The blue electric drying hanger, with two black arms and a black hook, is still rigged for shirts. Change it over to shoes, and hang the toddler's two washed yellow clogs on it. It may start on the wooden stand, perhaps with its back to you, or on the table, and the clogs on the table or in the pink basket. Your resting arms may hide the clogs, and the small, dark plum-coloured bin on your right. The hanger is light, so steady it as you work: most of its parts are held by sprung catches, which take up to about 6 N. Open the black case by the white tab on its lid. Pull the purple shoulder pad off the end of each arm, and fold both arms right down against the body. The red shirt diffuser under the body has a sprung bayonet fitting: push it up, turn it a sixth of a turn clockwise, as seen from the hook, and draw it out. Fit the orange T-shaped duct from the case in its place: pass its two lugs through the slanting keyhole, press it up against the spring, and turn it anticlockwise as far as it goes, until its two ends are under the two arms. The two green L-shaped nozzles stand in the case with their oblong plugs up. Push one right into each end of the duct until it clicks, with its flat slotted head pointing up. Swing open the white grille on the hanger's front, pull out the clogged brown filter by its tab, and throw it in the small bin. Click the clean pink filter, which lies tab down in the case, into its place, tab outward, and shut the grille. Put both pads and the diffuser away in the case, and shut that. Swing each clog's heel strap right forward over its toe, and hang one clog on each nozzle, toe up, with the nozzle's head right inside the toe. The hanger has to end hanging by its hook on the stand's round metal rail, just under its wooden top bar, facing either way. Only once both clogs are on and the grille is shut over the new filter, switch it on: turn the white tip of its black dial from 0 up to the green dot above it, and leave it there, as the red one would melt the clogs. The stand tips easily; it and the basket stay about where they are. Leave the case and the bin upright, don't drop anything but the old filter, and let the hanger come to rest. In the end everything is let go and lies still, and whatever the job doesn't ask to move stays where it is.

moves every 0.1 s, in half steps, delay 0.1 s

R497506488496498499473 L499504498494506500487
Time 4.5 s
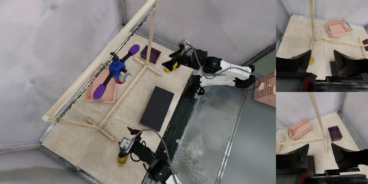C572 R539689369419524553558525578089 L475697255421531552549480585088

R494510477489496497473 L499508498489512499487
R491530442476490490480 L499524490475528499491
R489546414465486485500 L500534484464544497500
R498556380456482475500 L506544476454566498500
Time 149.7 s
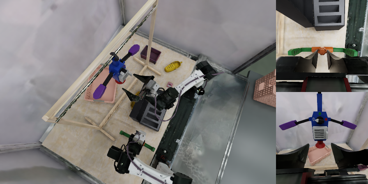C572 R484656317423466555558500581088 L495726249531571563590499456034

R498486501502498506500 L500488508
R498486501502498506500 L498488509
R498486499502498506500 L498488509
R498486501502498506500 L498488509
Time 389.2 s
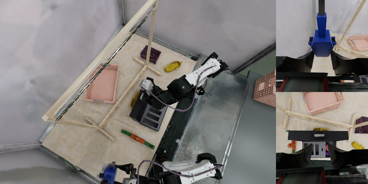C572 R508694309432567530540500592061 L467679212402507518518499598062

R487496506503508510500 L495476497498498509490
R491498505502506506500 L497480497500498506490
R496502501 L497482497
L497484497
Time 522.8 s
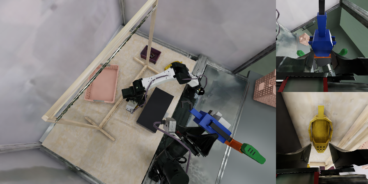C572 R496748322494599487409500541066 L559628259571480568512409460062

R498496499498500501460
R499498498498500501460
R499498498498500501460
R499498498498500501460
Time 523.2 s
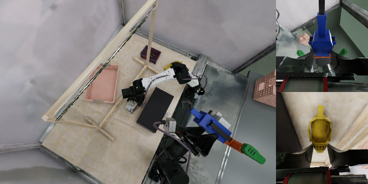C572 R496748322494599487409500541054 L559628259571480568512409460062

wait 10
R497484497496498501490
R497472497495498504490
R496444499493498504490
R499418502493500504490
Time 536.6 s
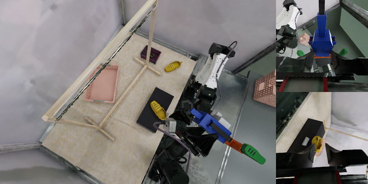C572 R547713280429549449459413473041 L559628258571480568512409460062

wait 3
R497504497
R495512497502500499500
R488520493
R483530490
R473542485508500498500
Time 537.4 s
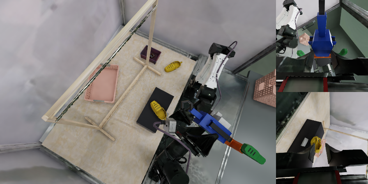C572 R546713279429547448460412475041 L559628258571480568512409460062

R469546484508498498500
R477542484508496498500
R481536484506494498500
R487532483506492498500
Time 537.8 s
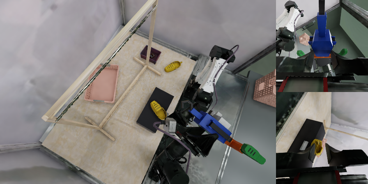C572 R541717277427547451459412476041 L559628258571480568512409460062

R488532487505492496500
R490526486506494498500
R489516484504494499500
R494514485504494499500
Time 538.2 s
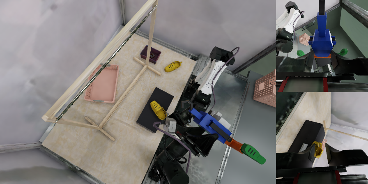C572 R539718276427547450460412476041 L559628258571480568512409460062

R495512489504494499500
R497508490503494497500
R497508490503494497500
R500514494505494496500
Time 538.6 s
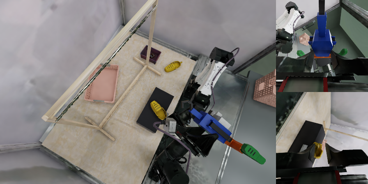C572 R539718275427547450460412476041 L559628258571480568512409460062

R501516498505496496500
R501516498505496496500
R501516498505496496500
R501516498505496496500
R501516498505496496500
R501516498505496496500
R501514498506496498500
R500510500
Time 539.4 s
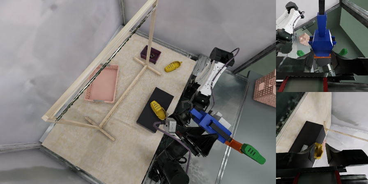C572 R539719275428548450459412475041 L559628258571480568512409460062

R501506502
R501504502
R501504502
R501504502
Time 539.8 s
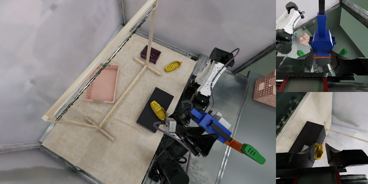C572 R539720275428549450460413473041 L559628258571480568512409460062

R501504502
hold
R501504502
R501504502
R501504502
R501504502
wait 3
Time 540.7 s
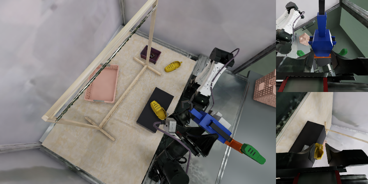C572 R539720275429549450459413473041 L559628258571480568512409460062

hold
hold
R500498500500500500460
R500498500500500500460
R500498500500500500473
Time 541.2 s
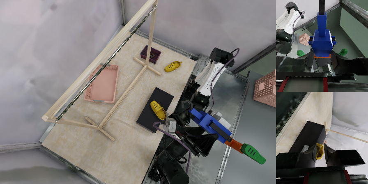C572 R539720275429549450459413473021 L559628258571480568512409460062

R500498500500500500487
R500498500500500500487
R501498502500500500487
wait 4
R498490499493504496490
R495484495485508492490
R491468496469518484490
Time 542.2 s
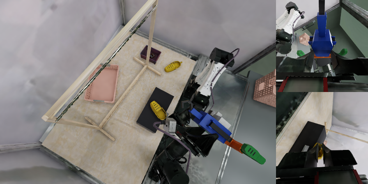C572 R539721275429549450459413473014 L559628258571480568512409460062

R486452495454526475490
R481440499440532469490
R480432501432536465490
R479430506427538462490
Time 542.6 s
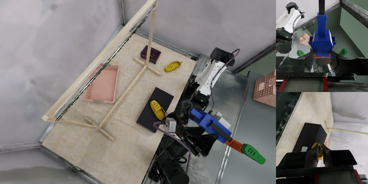C572 R535716276427547450447415497014 L559628258571480568512409460062

R476428504425538460490
R475432509423536461490
R476436513423534461490
R479440516423532461490
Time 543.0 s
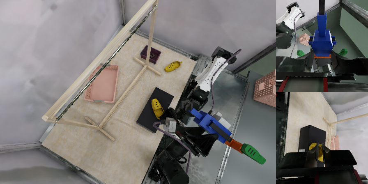C572 R530709278425544450437431534014 L559628258571480568512409460062

R480440518421532461490
R481444520421530459490
R481448522421530459490
R484462525422528459490
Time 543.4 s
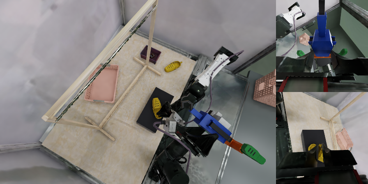C572 R524703283423539450437459566014 L559628258571480568512409460062

R489476528422526459490
R489482530422526457490
R491486529422524457490
R493494529422522457490
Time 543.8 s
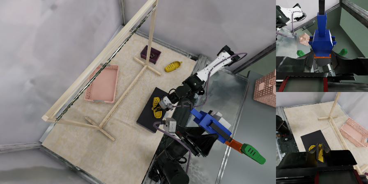C572 R519699291420535451446495584014 L559628258571480568512409460062

R497500528422520459490
R501508527422518457490
R503514526422518457490
R504526522421516455490
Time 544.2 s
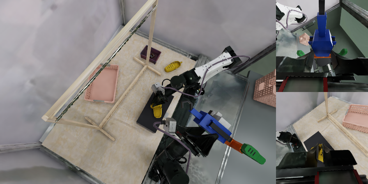C572 R515699299418531452462533586014 L559628258571480568512409460062

R505534519423516453490
R508542514424514450490
R511546511423512446490
R513552509423512446490
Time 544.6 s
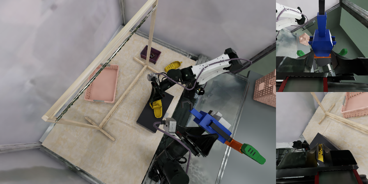C572 R513702306416528453479563575014 L559628258571480568512409460062

R514556506425512446490
R518560504425512446490
R521562501425512446490
R522558498433510452490
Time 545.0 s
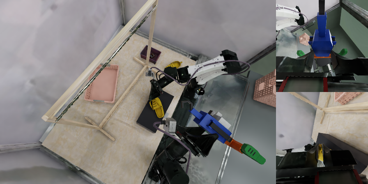C572 R512708311417529452502587549014 L559628258571480568512409460062

R523552494443508458490
R522540488462502467490
R521532484477498475490
R519530485487494481490
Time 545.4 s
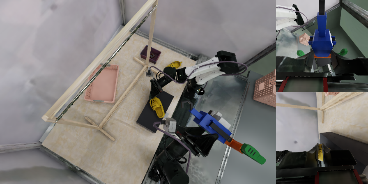C572 R513713313417528452518596523014 L559628258571480568512409460062

R517528485491494484490
R515522486496494486490
R513518486499494488490
R511518489499494490490
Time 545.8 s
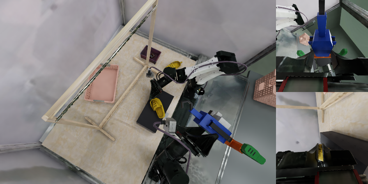C572 R513713313417528451520596521014 L559628258571480568512409460062

R511518489499494490490
R511518489499494490490
R511518489499494490490
R511518489499494490490
R511518489499494490490
R511518489499494490490
R509518489499496490490
R508516492500496492490
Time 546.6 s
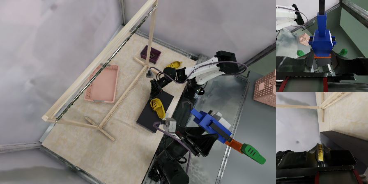C572 R514713312418528450520596521014 L559628258571480568512409460062

R507516494500496492490
R507516496500498492490
R505516496500498492490
R505516496502498491490
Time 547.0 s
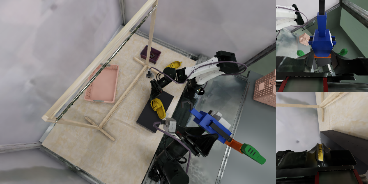C572 R514713312418528449521596520014 L559628258571480568512409460062

R505516496502498493490
R505516496502498493490
R505516496502498493490
R505516496502498493490
R505516496502498493490
R505516496502498493490
R503508497505498495490 L497508503
R501500496505498496490 L493514506500498500490
R501474496510496499490 L485532514500496500490
R501450496514496506490 L479546522500494500490
R505420495518492514490 L469562531500490500490
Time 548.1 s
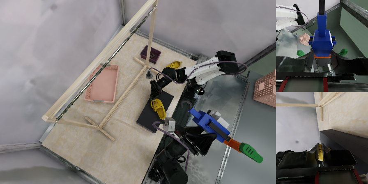C572 R514714310421534448525594523014 L558631260570480568513409461062

R504388493519488526490 L463568539502488499490
R501362489515482539490 L461562540502488499490
R504350482512476551490 L463550539504486499490
R516354469504464561490 L472530526506490500490
